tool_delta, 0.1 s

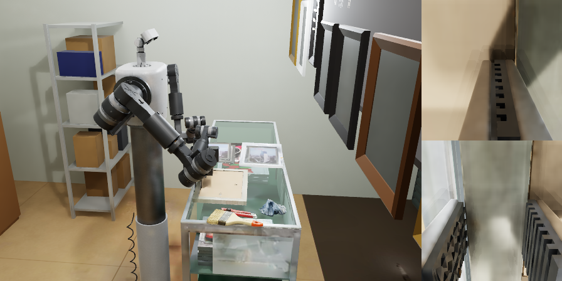R -61 846 1669, -1 100 0, 99 0 -13, 24. L -26 840 1812, 5 100 -1, -99 5 14, 0. Camera 877, 0 34 94, 100 0 0

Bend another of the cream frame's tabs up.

R499502499500500503515 L500504496499500501500
